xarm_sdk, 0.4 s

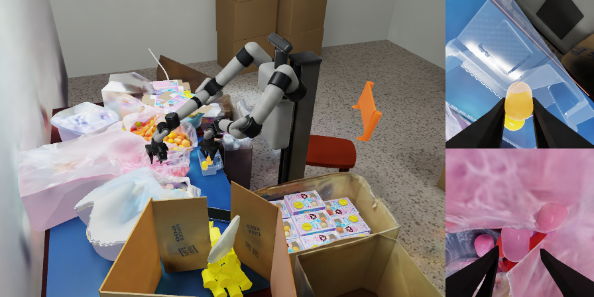R 598 -87 101, 14 1 -99, 99 7 14, 45. L 315 -85 57, -1 1 -100, -63 78 1, 31. Camera 856 1552 1296, -29 -77 -56, -94 35 0
right.set_servo_cartesian([598.0, -87.0, 100.7, 171.9, -0.2, 93.8])
right.set_gripper_position(422)
left.set_servo_cartesian([315.2, -85.4, 57.2, 179.4, 0.1, -141.1])
left.set_gripper_position(294)

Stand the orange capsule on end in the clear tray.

right.set_servo_cartesian([597.2, -85.3, 90.6, 172.0, -0.4, 94.0])
right.set_gripper_position(432)
left.set_servo_cartesian([315.1, -87.5, 47.8, 180.1, -0.1, -141.8])
left.set_gripper_position(239)
